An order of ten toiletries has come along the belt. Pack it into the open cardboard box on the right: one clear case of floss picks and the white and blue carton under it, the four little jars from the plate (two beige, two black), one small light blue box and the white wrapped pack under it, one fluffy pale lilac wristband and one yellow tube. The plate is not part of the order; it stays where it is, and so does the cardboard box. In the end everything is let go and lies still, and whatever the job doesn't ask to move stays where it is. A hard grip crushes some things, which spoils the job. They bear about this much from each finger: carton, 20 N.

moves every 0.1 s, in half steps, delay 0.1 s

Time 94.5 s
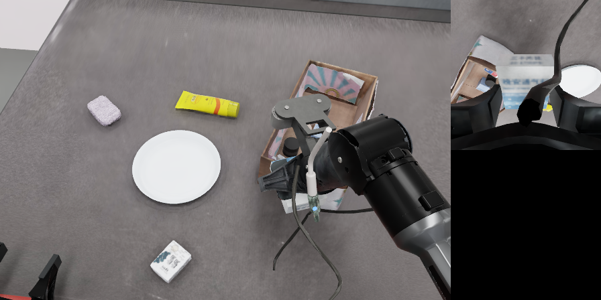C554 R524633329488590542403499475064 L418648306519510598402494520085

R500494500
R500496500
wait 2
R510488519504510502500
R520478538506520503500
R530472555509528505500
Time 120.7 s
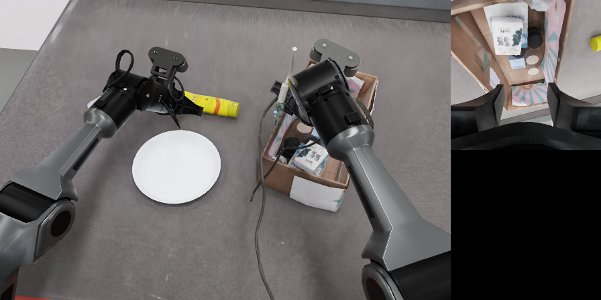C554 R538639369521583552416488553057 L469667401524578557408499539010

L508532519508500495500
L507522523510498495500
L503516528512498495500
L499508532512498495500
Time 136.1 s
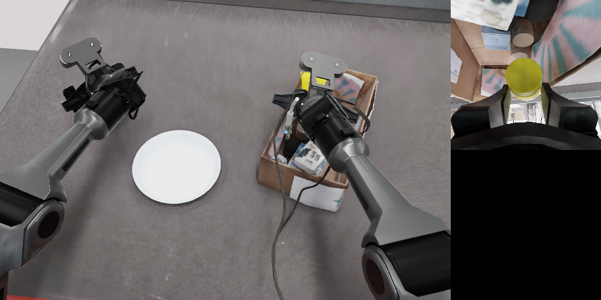C554 R541651390515564576404491526041 L419652402447557563423500436083

R522590480477506490514
R522588480477504488514
R522578480479504490509
R520556482483504492500
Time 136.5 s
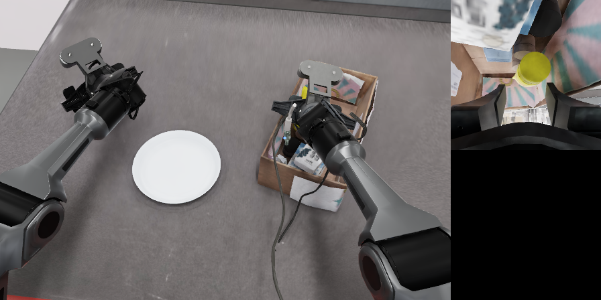C554 R541657389515566573404493526053 L419652402447557563423500436083

R520546484485506492500
R519538486487504491500
R515528488491504495500
R515526490491504495500
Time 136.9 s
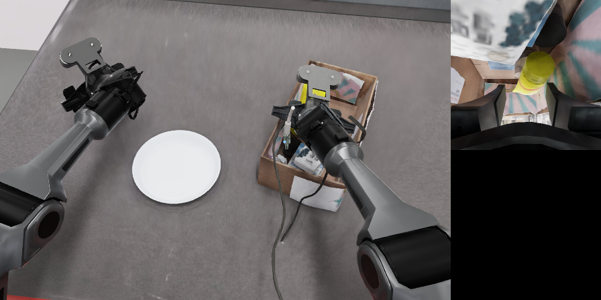C554 R542660388516568572404495527053 L419652402447557563423500436083

R513526491491504495500
R513522491494504497500
R513522491494504497500
R511520493494504497500
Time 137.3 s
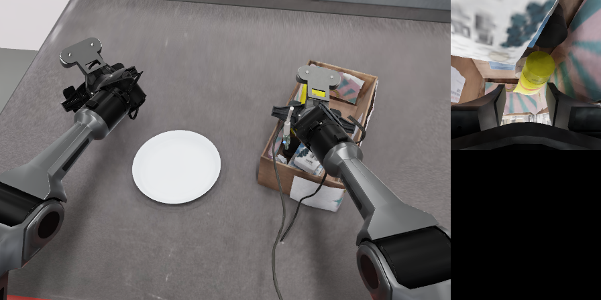C554 R542660388517568572404496527054 L419652402447557563423500436083

R511520493494502499500
R511520493494502499500
R509518493494502499510
R511518493494502499510
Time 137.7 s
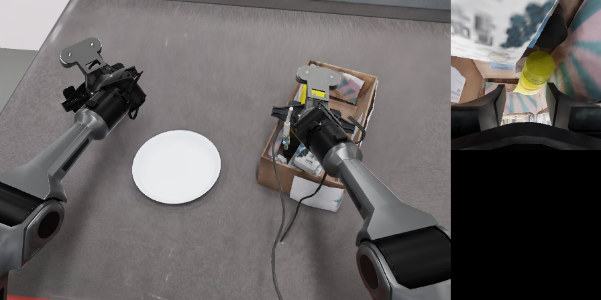C554 R542660388517568572404496527056 L419652402447557563423500436083

R510518495494502499505
R506516495
R506516495
R506514495
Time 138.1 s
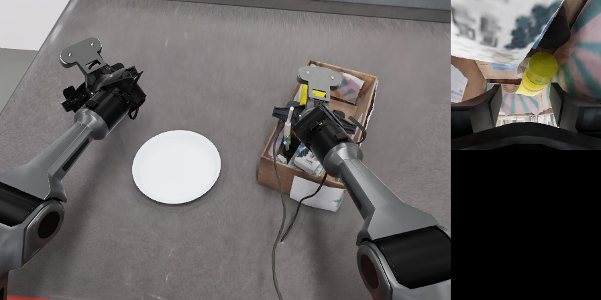C554 R543660388518568571404497527064 L419652402447557563423500436083

R504514498
R504514498
R504514498
R504512498
R504512498
R504512498
R504512498
R504512498
R510496481 L500480502
R514480462 L500460502
R520462446498498498500 L501458510
R522444439 L504470516
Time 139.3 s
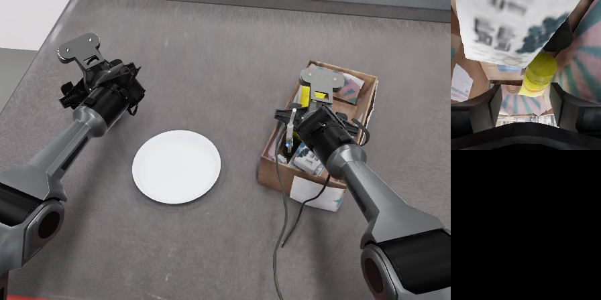C554 R544660384518569570404498527064 L419648402447557563424500435083

R518430444 L504486520502500500500
R513412450508496501500 L506514517
R507396455515494504500 L506534515500502498500
R502386460519492504500 L505542513
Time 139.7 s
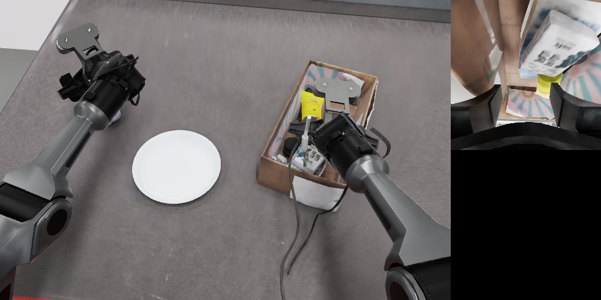C554 R550657372522574564404504528064 L419646404446557562424499435083

R500382460521490506500 L505550513
R500384460521490506500 L507554513
R502392462521490504500 L507552511
R502400460521490504500 L507558511
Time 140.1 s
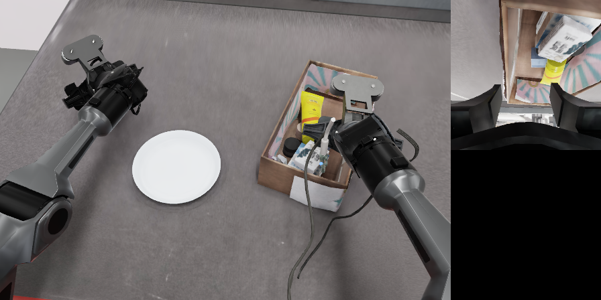C554 R554645362520573565404503526064 L419654404446558562424499435083

R501406456521488504500 L507564509
R503418451521488504500 L505546508
R505426449523486504500 L503526508
R505440449523486504500 L503508506
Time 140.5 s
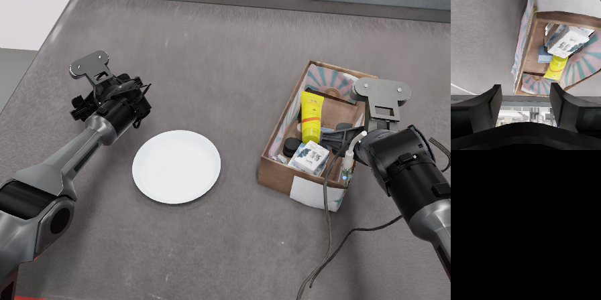C554 R557636351518572567403503523064 L419663405447557562424499435083

R505446453524486503500 L500500504
R504450457527486505500
R506452459527486505500
R506456461526486503500
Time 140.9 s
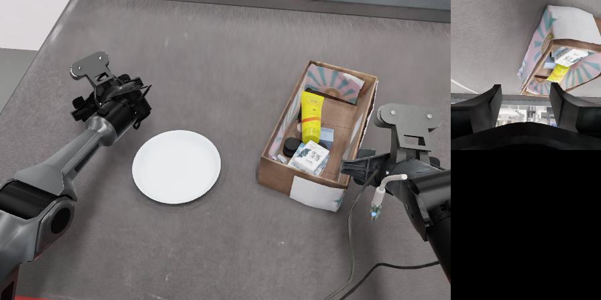C554 R562634337515571569402503518064 L419663405447557563423500436083

R508460463526486503500
R508466465524488503500
R511472467524492503500
R503468494524494503500
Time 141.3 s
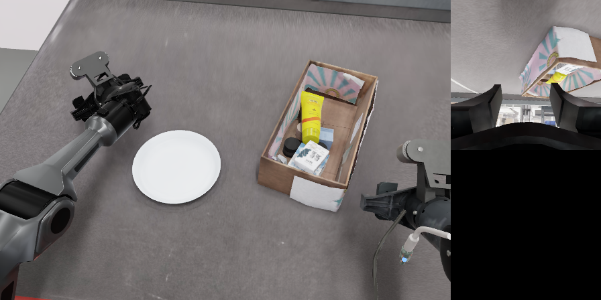C554 R566635324511570571401503513064 L419663405447557563423500436083

R504468498523496506500
R506468499523498506500
R508470499523500506500
R503470510521500504500
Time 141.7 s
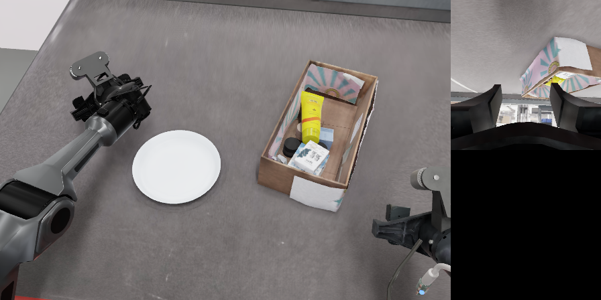C554 R568636317509568573401503510064 L419663405447557563423500436083

R503472514519502504500
R505472513519502504500
R505474513517502506500
R506474515517502506500
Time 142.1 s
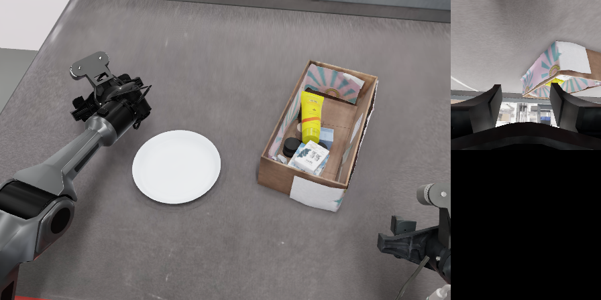C554 R569637313509567574400503509064 L419663405447557563423500436083

R506474517517504506500
R506472517517504506500
R506472517517504506500
R506472519517504506500
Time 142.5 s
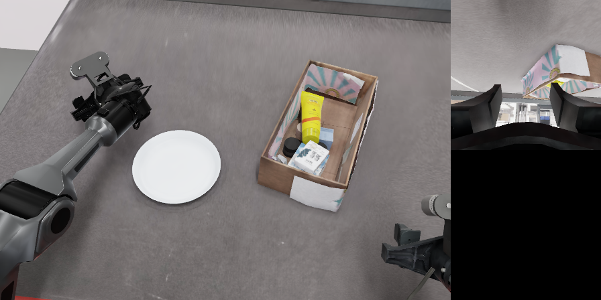C554 R570638310508567574400503508064 L419663405447557563423500436083

R505472526515504506500
R503470530515504506500
R503470532515506506500
R504468534517506506500
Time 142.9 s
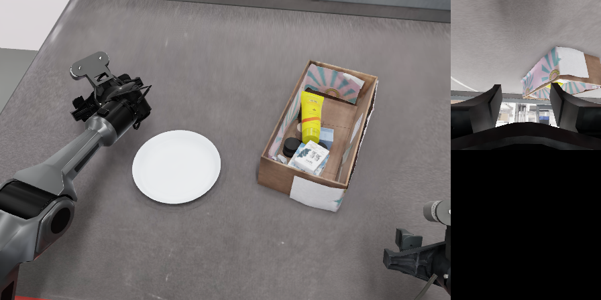C554 R570638309508567574400503508064 L419663405447557563423500436083

R504468534517506506500
R504468534517504506500
R505470530515504504500
R505474524512504503500
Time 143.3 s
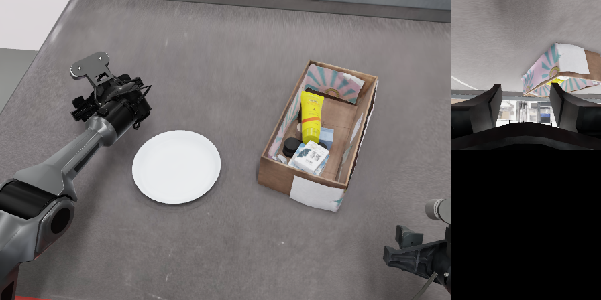C554 R570636310508564576400501509064 L419663405447557563423500436083

R506482517508502499500
R503494510
R500498504
hold
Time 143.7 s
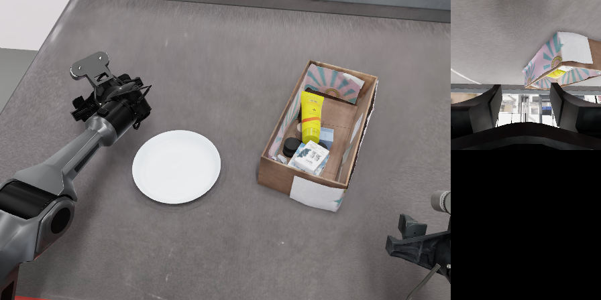C554 R571633313509561579401501510064 L419663405447557563423500436083

hold
hold
hold
L500522500
L500542498498500500500
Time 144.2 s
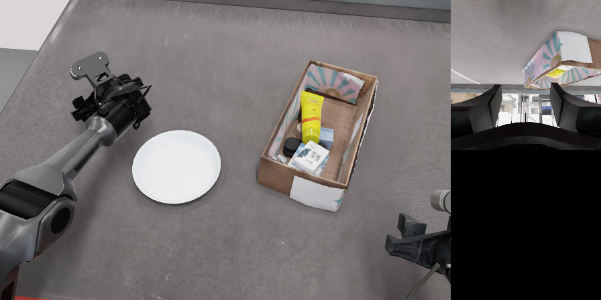C554 R570633313508561579401500510064 L419663405447557563423500436083

L502552498
L502554498
L500540500
L500528500
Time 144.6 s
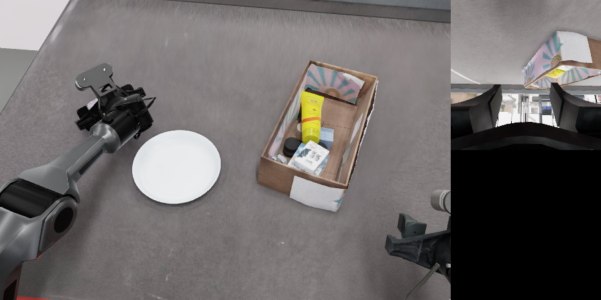C554 R570633313509561579401500510064 L420671405448557563423499436083

L498514498500498500495
L496504498500496500495
L496500496500496500491
L496498496500496500491
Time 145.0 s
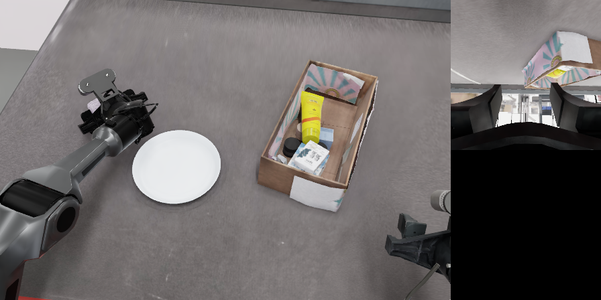C554 R571633313509561579401500510064 L420674405448557563423500437077

L496496498500496500491
L496496498500498500491
L496494498500498500491
L498494496500498500491
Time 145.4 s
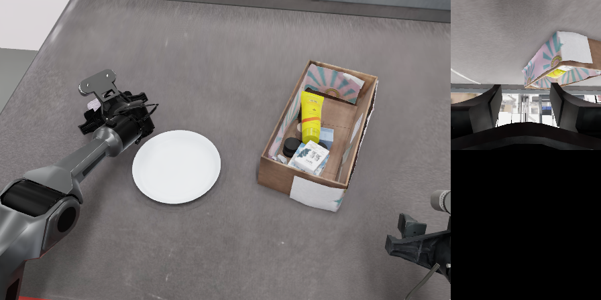C554 R571633313509561579401501510064 L420675405448558563423499437063

L498496498500498500491
L498496498502498500491
L500496500502500500491
L500496500500500500491
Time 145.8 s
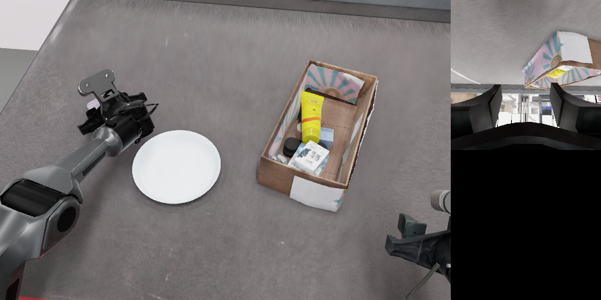C554 R571633313509561579401501510064 L419675405447557563423499436050

L502498500500500500492
L500498500500500500494
L502496500500500500495
L502498500500500500495
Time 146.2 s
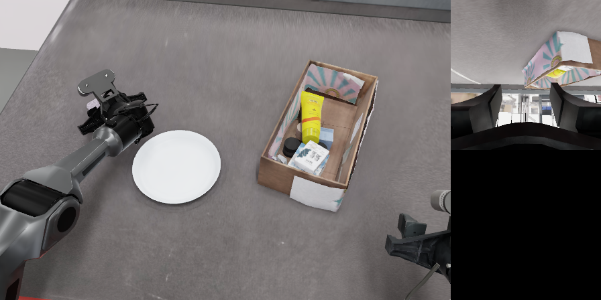C554 R571633313509561579401501510064 L419675405447557562424499436045

L502478500500502500506
L502458500500504500500
L514426497502514500500
L523404492502522500500
L537414488500528500500
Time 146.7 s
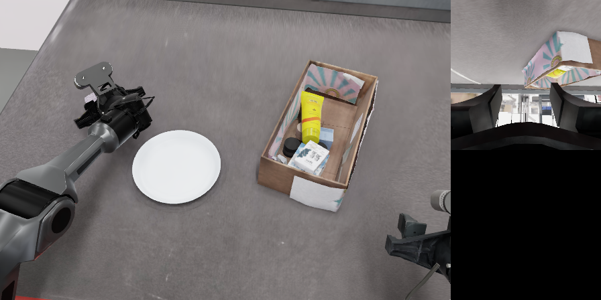C554 R571633313509561579401501510064 L419667405449557564422499438045

L551436487500530500500
L547474491498522500500
L536500498498516498500
L524514501498510498500
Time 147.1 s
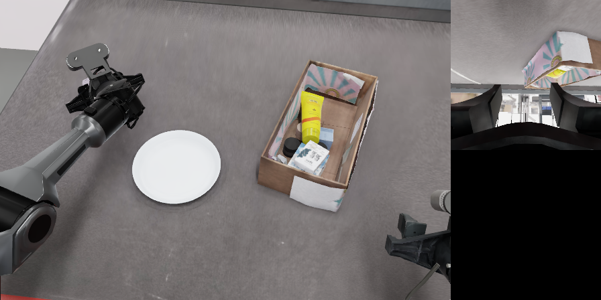C554 R571633313509561579401501510064 L423654402455556570416499446045

L519516504498508498500
L517512504498506498500
L517512504498506498500
L515510504500506498500
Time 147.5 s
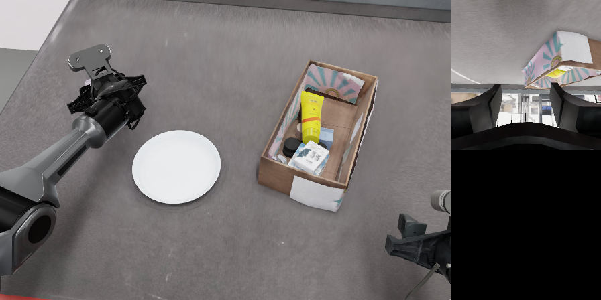C554 R571633313509561579401501510064 L424655402456557570415499447045

L512508503
L508508501
L502506500
hold
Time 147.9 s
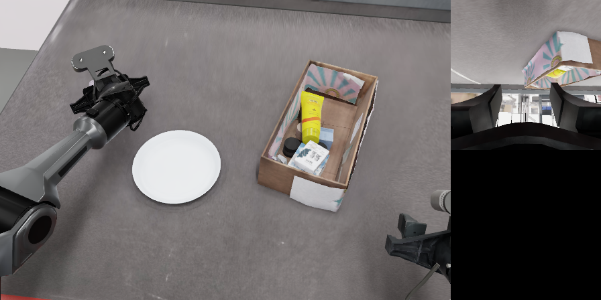C554 R571633313509561579401501510064 L426655403458557571414500450045

hold
hold
hold
hold
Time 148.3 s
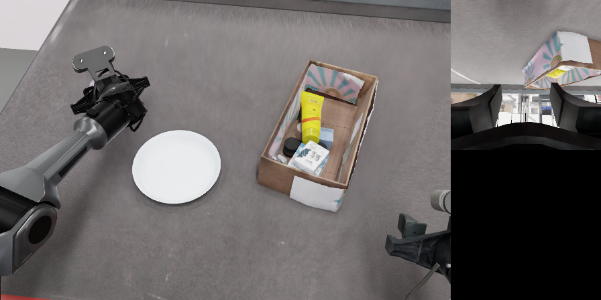C554 R571633313509561579401501510064 L426656403458557571414500450045

hold
L521494494500504502500
L543488485500510500500
L564482477500514500500
L575474472500516500500
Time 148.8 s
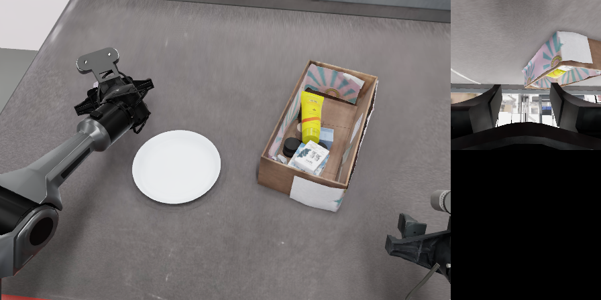C554 R571633313509561579401501510064 L430656402460557572412499452044

L579468471500516500500
L579468469500516500500
L575472468500512500500
L573472470500512498500
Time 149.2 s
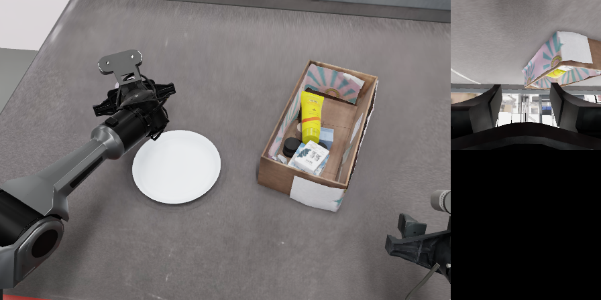C554 R571633313509561579401501510064 L443653398467557576408499461044

L573470470500510498500
L573466470500510498500
L575464470502510498500
L575470472500510498500
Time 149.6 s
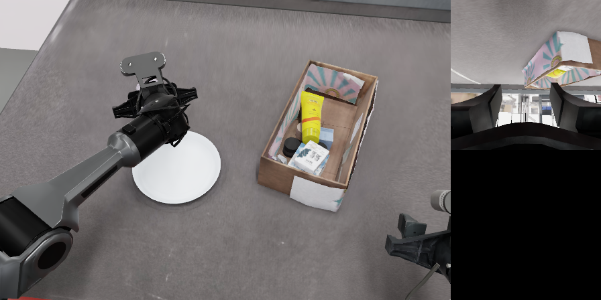C554 R571633313509561579401501510064 L456649393473557578405499468044

L575474472500512498500
L575478472500512500500
L577480472498512500500
L577478472498512500500
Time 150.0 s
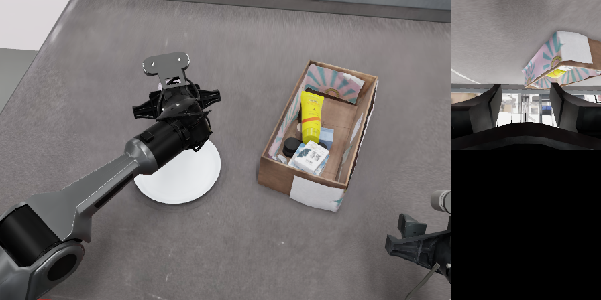C554 R571633313509561579401501510064 L469645389479556580403500474044

L579478471498514500500
L579476471500516500500
L579476471500518500500
L579476471500520498500
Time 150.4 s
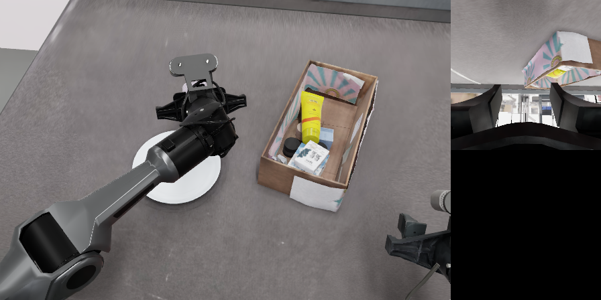C554 R571633313509561579401501510064 L482642385485557581402499482044

L579476471500524498500
L581476471500526498500
L583476471502528498500
L585478471502528498500
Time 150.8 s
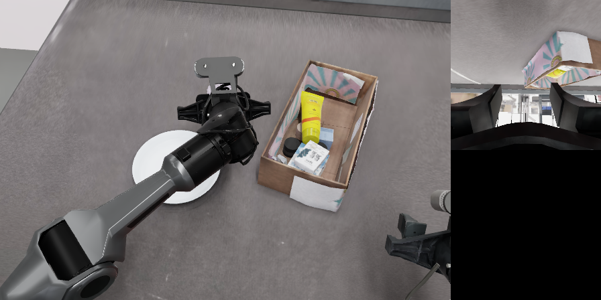C554 R571633313509561579401501510064 L494640380494557582400499494044

L587480469502528498500
L589478468502530498500
L589480466502528496500
L589480466504528496500
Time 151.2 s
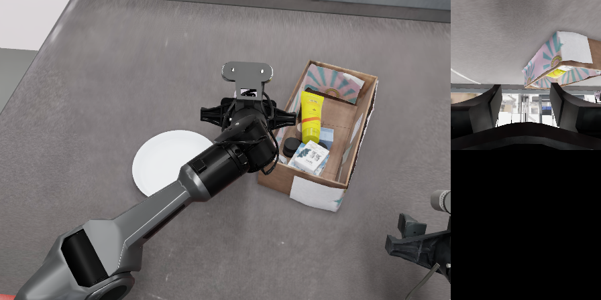C554 R571633313509561579401501510064 L508639376505557582400498508044

L589482466507528491500
L591482464509528489500
L595482466510528485500
L599482467512528483500
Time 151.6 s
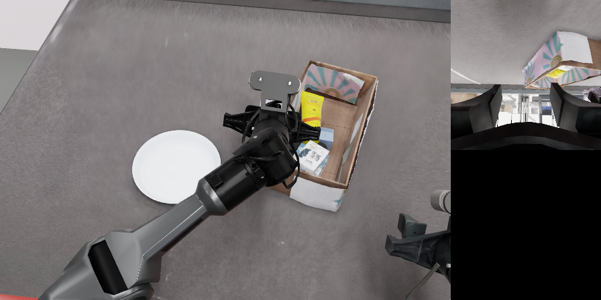C554 R571633313509561579401501510064 L520640371515556581402498519044

L597490468512530485500
L593494468510530485500
L568486477509524487500
L552498482503520492500
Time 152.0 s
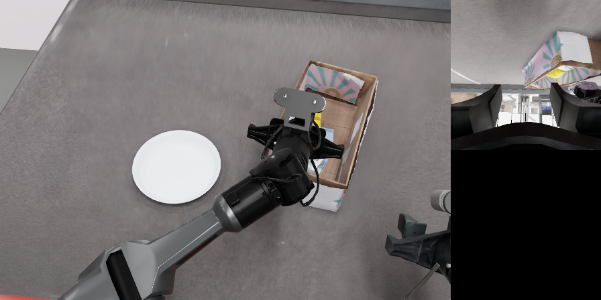C554 R571633313509561579401501510064 L532644366526553581405500531044

L543506485499518494500
L539508488500516496500
L535494488501514492500
L529486491501512492500
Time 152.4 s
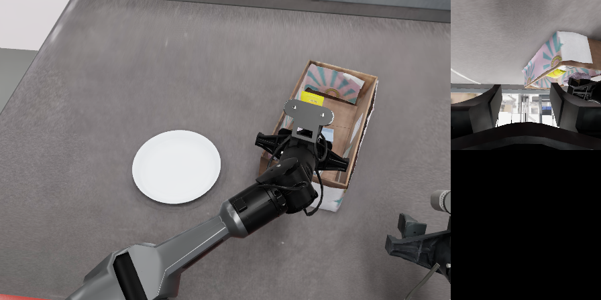C554 R571633313509561579401501510064 L536651365528555578406498535044

L525480491501512490500
L525478491501510490500
L523480493501510490500
L521480494501510492500
